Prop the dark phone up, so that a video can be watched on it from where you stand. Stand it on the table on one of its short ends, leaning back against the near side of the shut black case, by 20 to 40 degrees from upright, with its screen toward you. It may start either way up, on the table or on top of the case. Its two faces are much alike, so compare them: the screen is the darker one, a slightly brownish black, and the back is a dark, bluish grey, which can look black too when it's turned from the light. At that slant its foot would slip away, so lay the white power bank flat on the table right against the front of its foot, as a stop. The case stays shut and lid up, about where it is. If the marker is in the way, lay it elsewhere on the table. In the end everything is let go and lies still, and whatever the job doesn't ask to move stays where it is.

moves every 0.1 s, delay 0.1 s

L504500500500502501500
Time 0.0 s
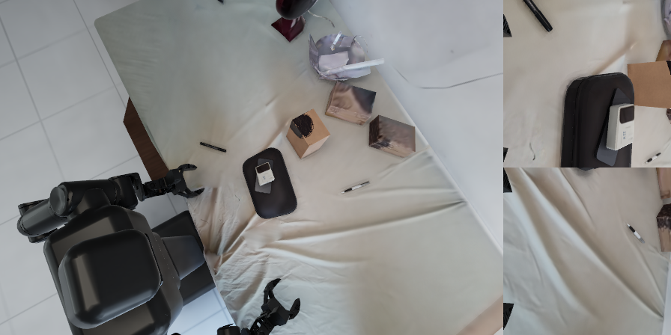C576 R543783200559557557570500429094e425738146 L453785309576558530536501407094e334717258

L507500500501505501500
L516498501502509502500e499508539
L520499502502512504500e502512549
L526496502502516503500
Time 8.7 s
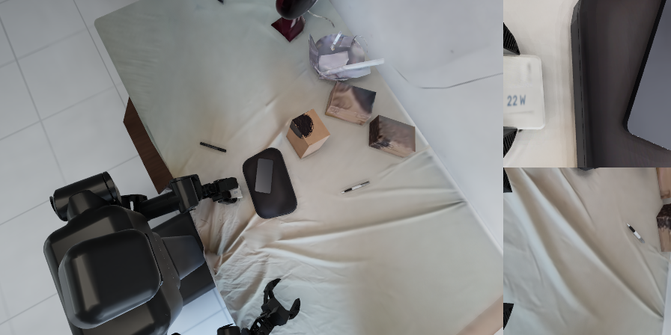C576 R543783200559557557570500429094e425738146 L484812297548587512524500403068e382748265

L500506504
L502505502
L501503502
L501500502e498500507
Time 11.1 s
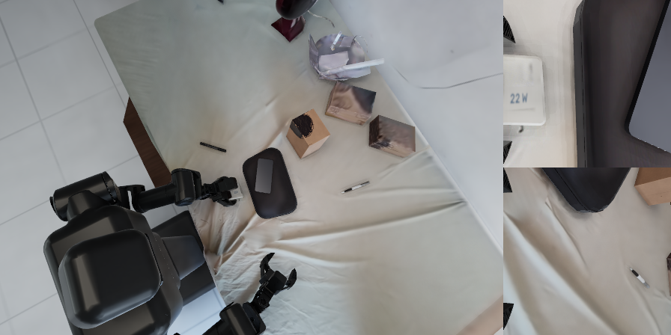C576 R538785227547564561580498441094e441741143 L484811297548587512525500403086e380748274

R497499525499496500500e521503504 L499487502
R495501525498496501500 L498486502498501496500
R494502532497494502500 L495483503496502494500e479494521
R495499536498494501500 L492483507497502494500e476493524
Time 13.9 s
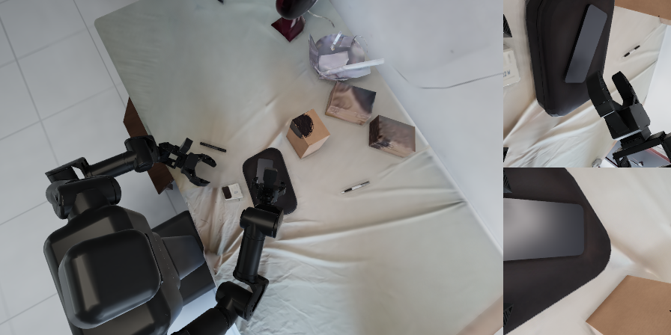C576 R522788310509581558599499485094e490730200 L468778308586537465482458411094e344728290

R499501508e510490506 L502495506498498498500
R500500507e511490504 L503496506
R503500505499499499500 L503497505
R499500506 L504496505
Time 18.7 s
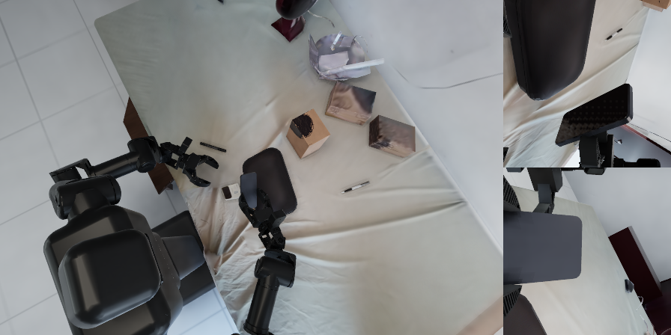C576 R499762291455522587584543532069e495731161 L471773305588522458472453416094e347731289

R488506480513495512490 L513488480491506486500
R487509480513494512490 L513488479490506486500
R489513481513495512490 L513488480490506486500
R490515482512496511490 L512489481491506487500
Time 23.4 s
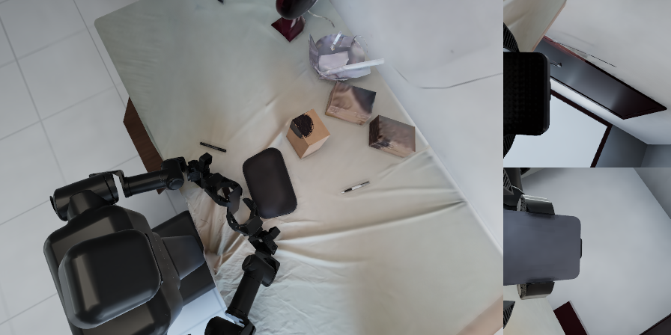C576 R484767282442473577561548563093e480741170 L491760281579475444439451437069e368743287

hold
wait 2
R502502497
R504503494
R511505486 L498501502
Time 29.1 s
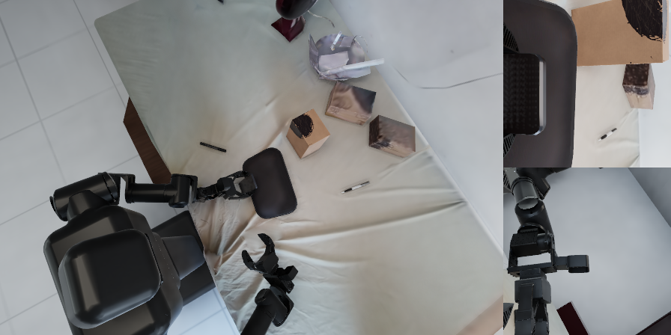C576 R499768246442473577561548563094e485734150 L507791305587539528531500405082e370744286

L499502499500500501509
L499503499
L499503500
L499503500
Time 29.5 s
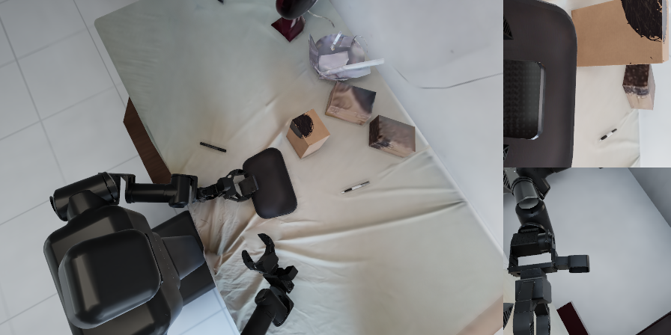C576 R499768246442473577561548563094e485734150 L507791305587540528531500405091e370744286

L499502500
L495499498
L491497497
L482490495
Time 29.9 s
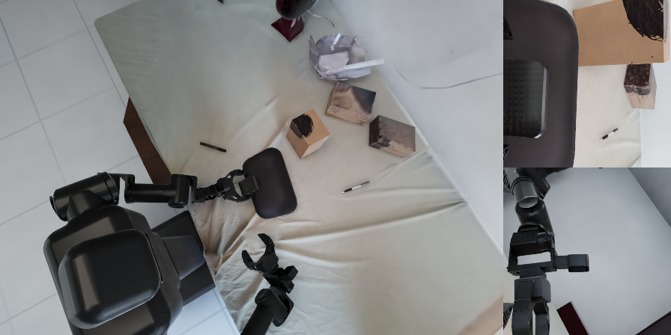C576 R499768246442473577561548563094e485734150 L506791304587540528531500405091e369744286

L475483493
L472475491
L472470491
L480475493
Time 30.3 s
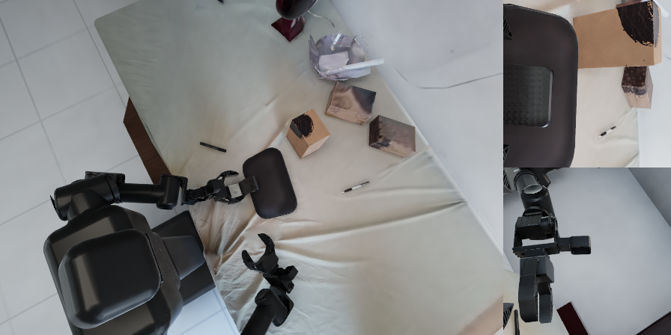C576 R499768246442473577561548563094e485734150 L497783302587540529531501405091e360740287

L486483495
L493492498
L497498500
hold
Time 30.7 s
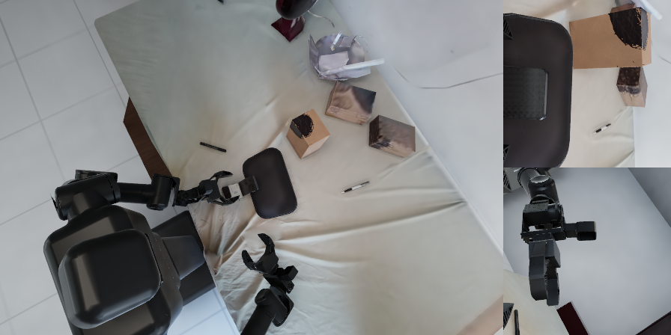C576 R499768246442473577561548563094e485734150 L492777300587540528531500405091e354737287

hold
hold
hold
hold
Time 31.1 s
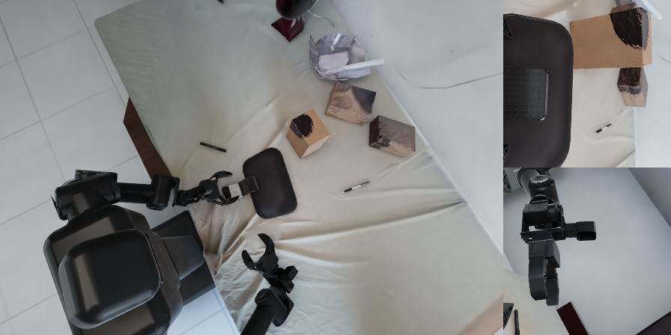C576 R499768246442473577561548563094e485734150 L492778300587540528531500405091e354737287

hold
hold
hold
hold
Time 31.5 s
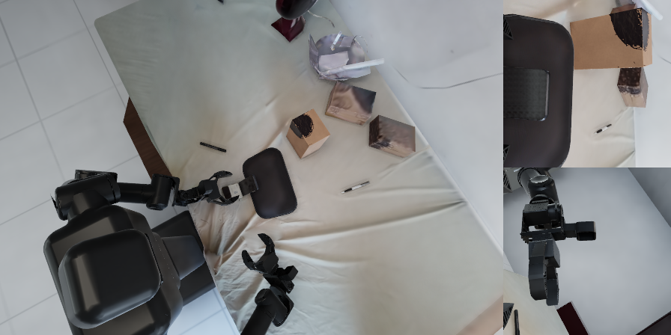C576 R499768246442473577561548563094e485734150 L492778300587540528531500405091e354736287

hold
hold
hold
hold
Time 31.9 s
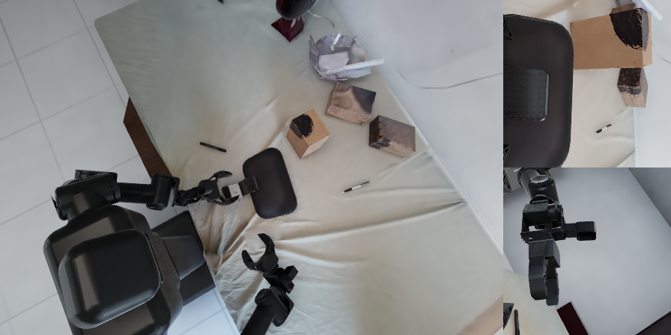C576 R499768246442473577561548563094e485734150 L492778300587540528531500405091e354736287

done
